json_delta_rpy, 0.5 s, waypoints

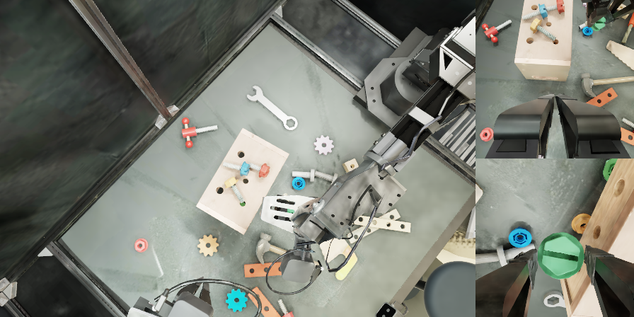R 42 -18 158, 13 3 -99, 84 53 13, 34. L 81 189 268, 18 -63 -76, -96 -27 0, 0. Camera 115 62 807, 12 -13 -98, -74 -67 0

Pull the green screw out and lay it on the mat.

{"right": {"position": {"x": -10.0, "y": -2.8, "z": -63.2}, "rotation": {"roll": -15.8, "pitch": -7.0, "yaw": 11.1}, "grip": 0.00}, "left": {"position": {"x": -6.4, "y": 21.8, "z": 38.7}, "rotation": {"roll": -1.7, "pitch": 0.0, "yaw": 0.0}}}
